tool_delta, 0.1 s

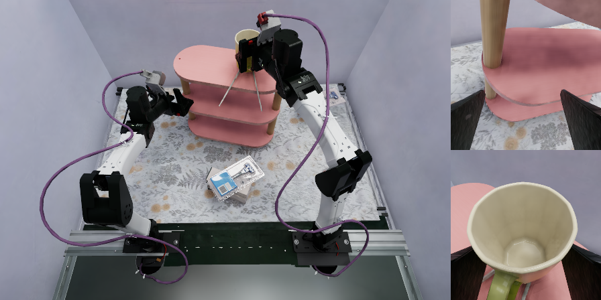R 61 521 668, -46 10 88, 89 0 46, 79. L -180 694 632, 52 17 84, 84 -26 -47, 91. Camera 949, -2 86 51, 100 2 0

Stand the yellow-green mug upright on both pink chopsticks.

R498500500500499500512 L500500500500500500500
